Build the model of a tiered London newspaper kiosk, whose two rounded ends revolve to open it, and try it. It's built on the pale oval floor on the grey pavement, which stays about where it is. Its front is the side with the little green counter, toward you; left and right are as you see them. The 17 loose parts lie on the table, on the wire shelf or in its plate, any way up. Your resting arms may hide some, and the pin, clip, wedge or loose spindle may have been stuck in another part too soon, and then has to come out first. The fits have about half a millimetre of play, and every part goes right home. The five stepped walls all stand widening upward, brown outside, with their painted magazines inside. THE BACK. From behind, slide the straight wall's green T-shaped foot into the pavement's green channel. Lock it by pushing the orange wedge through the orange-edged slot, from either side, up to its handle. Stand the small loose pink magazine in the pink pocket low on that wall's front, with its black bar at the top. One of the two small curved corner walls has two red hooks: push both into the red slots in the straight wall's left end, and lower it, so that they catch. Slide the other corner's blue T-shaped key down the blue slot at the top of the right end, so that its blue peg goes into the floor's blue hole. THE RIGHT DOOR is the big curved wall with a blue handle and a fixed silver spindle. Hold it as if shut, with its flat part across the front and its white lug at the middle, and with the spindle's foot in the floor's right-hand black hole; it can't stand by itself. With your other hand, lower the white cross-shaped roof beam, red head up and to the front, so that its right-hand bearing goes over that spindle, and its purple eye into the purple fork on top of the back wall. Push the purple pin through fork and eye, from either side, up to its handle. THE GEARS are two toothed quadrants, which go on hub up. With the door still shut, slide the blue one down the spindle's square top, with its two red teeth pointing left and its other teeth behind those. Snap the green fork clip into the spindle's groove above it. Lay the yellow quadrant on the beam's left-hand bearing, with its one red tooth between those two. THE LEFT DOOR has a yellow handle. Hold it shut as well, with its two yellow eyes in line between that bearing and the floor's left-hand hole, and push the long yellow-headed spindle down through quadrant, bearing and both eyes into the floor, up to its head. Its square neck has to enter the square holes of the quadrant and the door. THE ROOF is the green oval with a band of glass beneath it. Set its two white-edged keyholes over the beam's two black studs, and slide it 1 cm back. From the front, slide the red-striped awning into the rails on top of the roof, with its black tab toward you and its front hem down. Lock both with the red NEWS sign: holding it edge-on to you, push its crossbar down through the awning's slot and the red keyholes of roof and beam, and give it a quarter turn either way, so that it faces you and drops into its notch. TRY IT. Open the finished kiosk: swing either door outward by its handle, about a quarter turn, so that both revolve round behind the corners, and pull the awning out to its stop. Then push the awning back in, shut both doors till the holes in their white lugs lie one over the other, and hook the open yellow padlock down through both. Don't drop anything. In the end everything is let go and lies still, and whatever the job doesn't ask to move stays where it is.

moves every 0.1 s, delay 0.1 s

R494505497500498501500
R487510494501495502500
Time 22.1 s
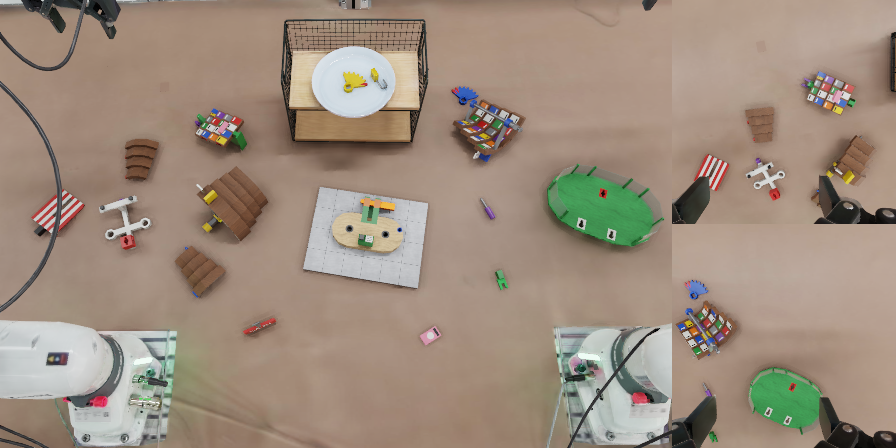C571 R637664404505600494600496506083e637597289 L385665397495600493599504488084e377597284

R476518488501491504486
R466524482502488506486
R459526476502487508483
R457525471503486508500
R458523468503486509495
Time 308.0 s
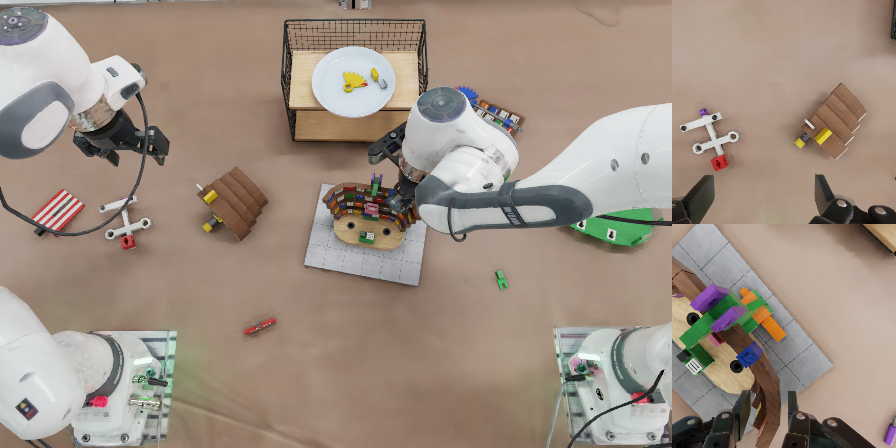C571 R532735343502600497578500563032e611601288 L401697350500600500600500502078e348599247

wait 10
R500497501
R500494501
R500488501
R500482501
R499468501
R500455501
R506447504500501503500
R513444507500502506500
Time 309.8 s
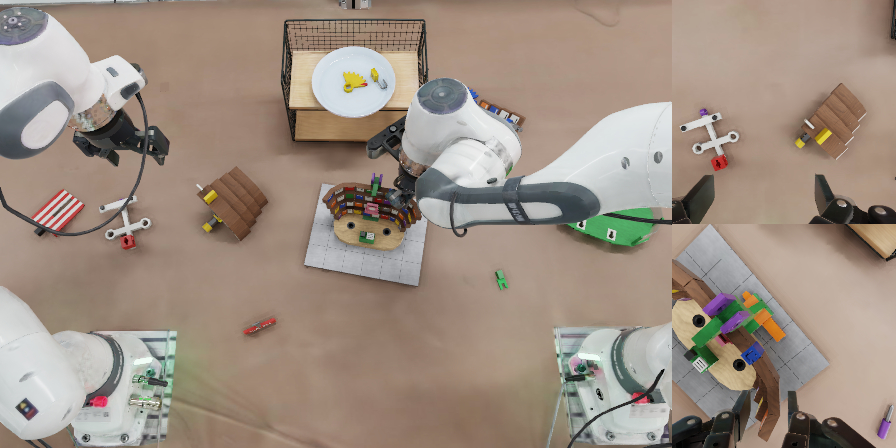C571 R532729345502600498578500562032e613600286 L401697350500600500600500502078e348599247

R525454514501503510500
R537465518501504512500
R546478520501504513500
R549485520502504513500
R548488520502503512500
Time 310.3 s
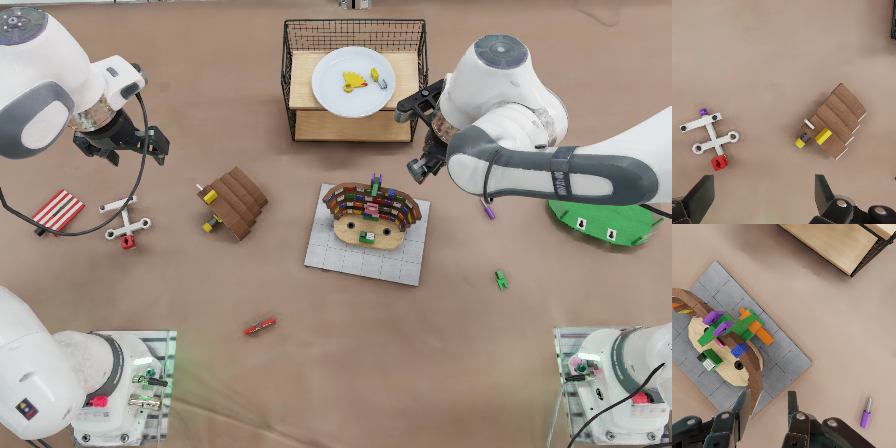C571 R542715354487599498582512556032e624596279 L401697350500600500600500502078e348599247

R546488519502503511500
R543487519502503510500
R542487519502502510500
R542488519502502510500
R542489520502502510500
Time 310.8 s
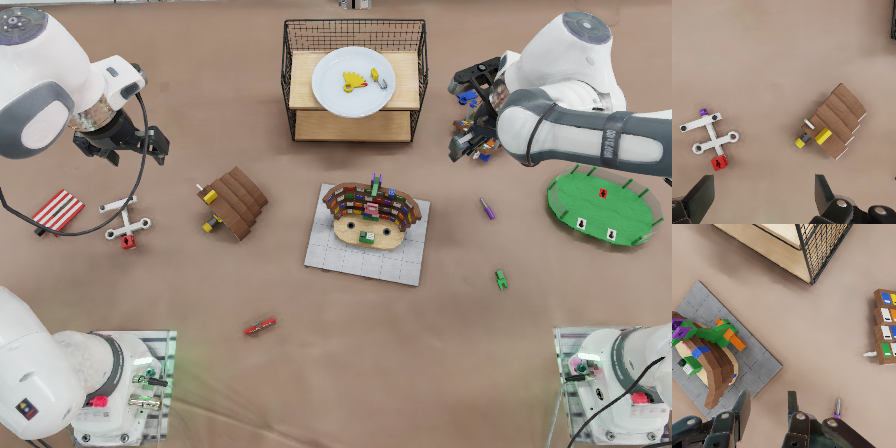C571 R557713363476597499583521552032e631595276 L401697350500600500600500502078e348599247

R542490521502502509500
R541491521502502509500
R540492520501502510500
R540493519501502510500
R540494519500501510500
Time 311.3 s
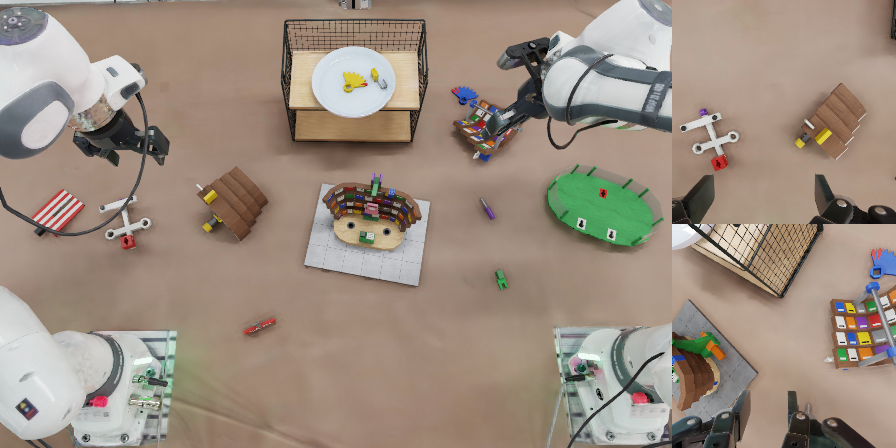C571 R573712374465594502582530548032e635594276 L401697350500600500600500502078e348599247

R540495519500501510500
R538496521500501510500
R537497524500501510500
R536500528499501509500
R536502531499501509500
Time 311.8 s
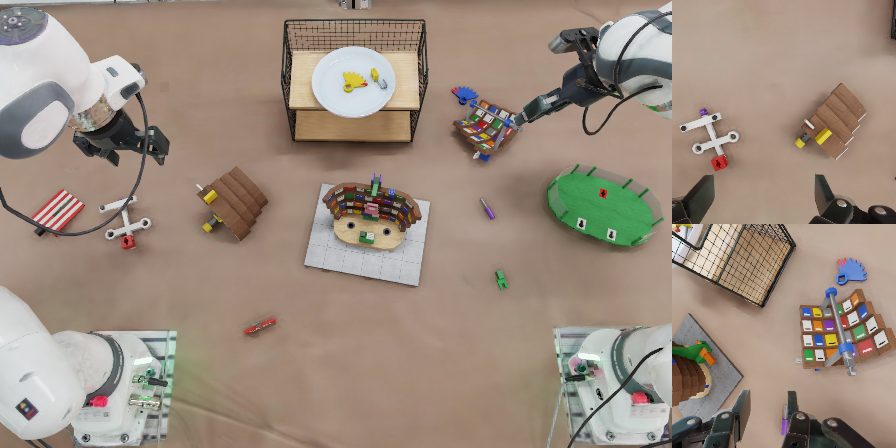C571 R591711381453588504580541544032e638595278 L401697350500600500600500502078e348599247

R536508534499501509500
R536512535499501509500
R534519534499501509500
R532525532499501509500
R529532530499500509500
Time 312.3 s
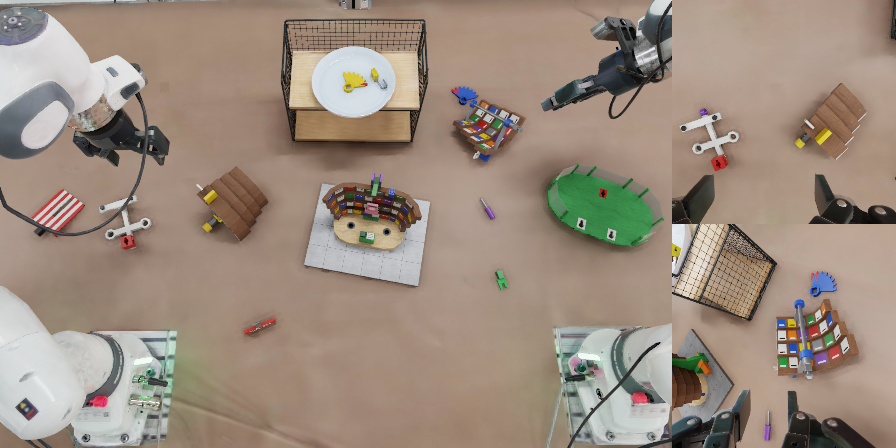C571 R605715391442582505576551540032e637597288 L401697350500600500600500502078e348599247

R527537528499500508500
R524541527499500508500
R521543525499500508500
R519545524500500508500
R518545522500500508500
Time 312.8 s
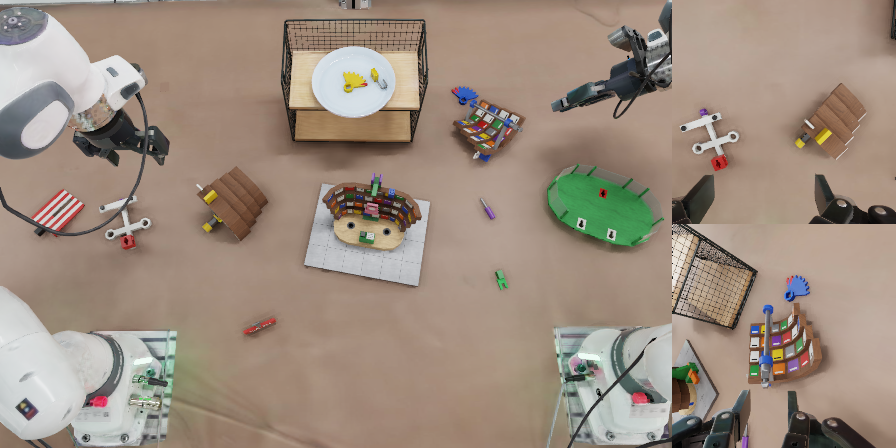C571 R614727397435576506572559537032e635603303 L401697350500600500600500502078e348599247

R514538520500500507500
R510531517500499506500
R504518514501499504500
R500507512501498503500
R498500509
